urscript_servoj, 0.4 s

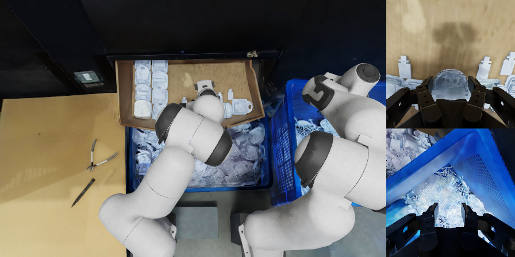R joints 2 7 -31 -135 6 149 -132, 475 -484 606, 12 -7 -99, 79 -60 14, 40. L joints -38 49 13 -116 -19 187 -65, 609 -3 389, 41 -1 -91, 12 -99 6, 60. Camera 3 51 1622, 35 1 -94, 0 -100 -1
servoj([0.0341, 0.1214, -0.5415, -2.3538, 0.1078, 2.5933, -2.2953]) # right
rq_move(135) # right
servoj([-0.6684, 0.8619, 0.2282, -2.0311, -0.3366, 3.2578, -1.1300]) # left
rq_move(76) # left

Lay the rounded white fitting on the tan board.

servoj([-0.6826, 0.8454, 0.2377, -2.0481, -0.3412, 3.2627, -1.1295]) # left
rq_move(196) # left
